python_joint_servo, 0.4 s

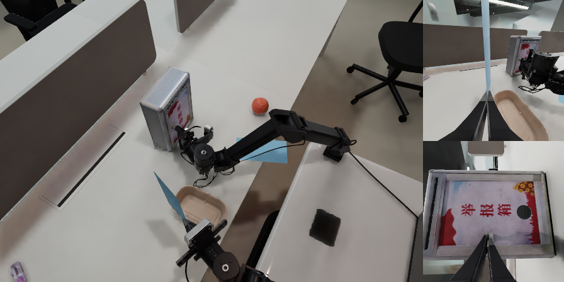R joints 47 145 103 45 72 88, 520 16 136, 91 -41 0, 0 0 -100, 5. L joints 11 35 8 24 26 2, 285 280 182, 96 -26 -7, -26 -97 1, 2. Camera 104 419 956, 30 -44 -85, -83 -56 0
right.servo_j([0.819, 2.537, 1.793, 0.784, 1.249, 1.544])
right.gripper.move(0.005)
left.servo_j([0.193, 0.616, 0.131, 0.423, 0.460, 0.038])
left.gripper.move(0.002)

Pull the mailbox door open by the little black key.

right.servo_j([0.791, 2.262, 1.256, 1.027, 0.899, 1.554])
right.gripper.move(0.000)
left.gripper.move(0.000)
